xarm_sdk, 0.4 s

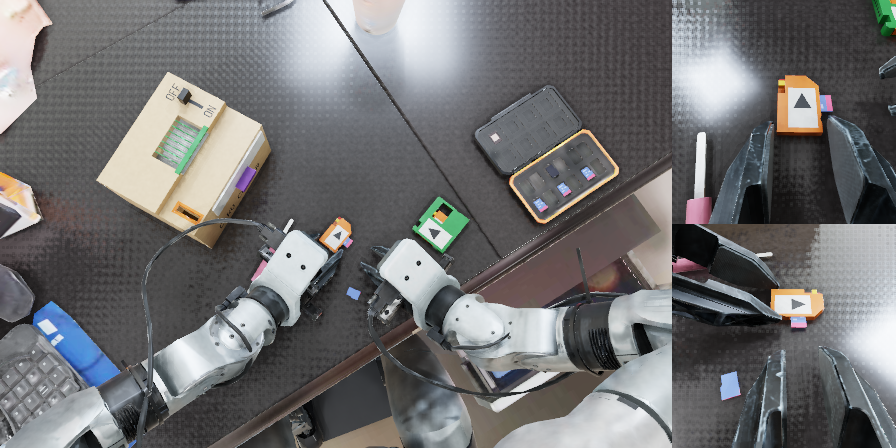R 223 -116 24, 73 43 -54, 50 -87 0, 16. L 258 -68 11, 42 -73 -54, -86 -51 1, 27. Camera 142 -47 720, 19 -6 -98, -35 -94 -1
right.set_servo_cartesian([222.9, -115.6, 24.0, -179.5, -57.6, 29.7])
right.set_gripper_position(169)
left.set_servo_cartesian([258.1, -67.7, 11.4, 179.3, -57.2, -58.9])
left.set_gripper_position(280)

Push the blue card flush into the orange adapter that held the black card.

right.set_gripper_position(168)
left.set_servo_cartesian([256.8, -72.0, 9.9, 179.4, -57.2, -58.9])
left.set_gripper_position(463)
